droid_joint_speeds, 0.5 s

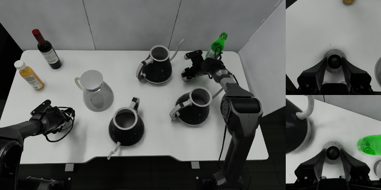R joints 2 131 -95 12 35 -29, 534 -271 40, 43 16 -89, 35 -94 0, 43. L joints -9 93 -32 46 28 -100, 265 336 34, 24 29 -93, 77 -64 0, 42. Camera -3 2 850, 45 -4 -89, 0 -100 4

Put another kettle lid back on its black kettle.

[0.00, 0.00, -0.01, -0.01, 0.01, 0.01, 1.00, -0.01, 0.00, 0.00, 0.02, 0.00, -0.01, 1.00]
